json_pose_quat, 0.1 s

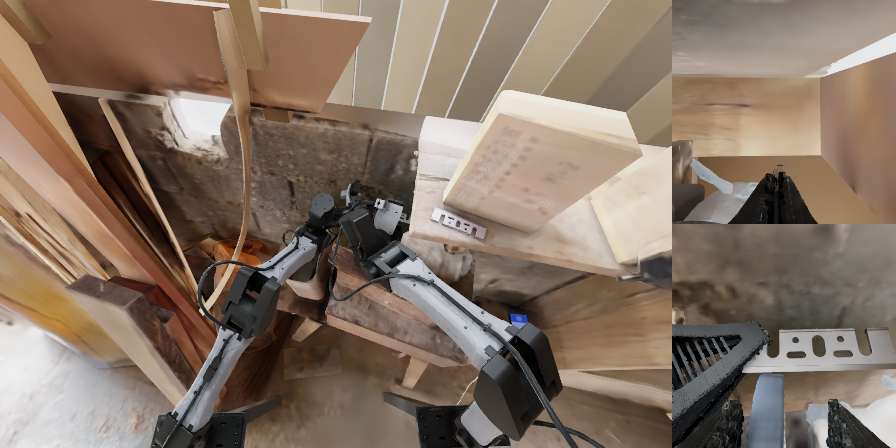R 462 -152 174, 76 -38 -52, -42 -91 4, 38. L 527 -157 141, 16 -99 5, 0 6 100, 4. Camera 110 -3 785, 50 -2 -87, -2 -100 1
{"right": {"position": [0.462, -0.152, 0.174], "rotation": [0.124, 0.854, -0.177, 0.473], "gripper": 0.038}, "left": {"position": [0.527, -0.157, 0.141], "rotation": [0.724, 0.685, 0.059, 0.054], "gripper": 0.004}}

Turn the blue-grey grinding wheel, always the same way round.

{"right": {"position": [0.462, -0.151, 0.171], "rotation": [0.124, 0.856, -0.173, 0.471], "gripper": 0.039}, "left": {"position": [0.527, -0.157, 0.137], "rotation": [0.722, 0.687, 0.064, 0.051], "gripper": 0.000}}
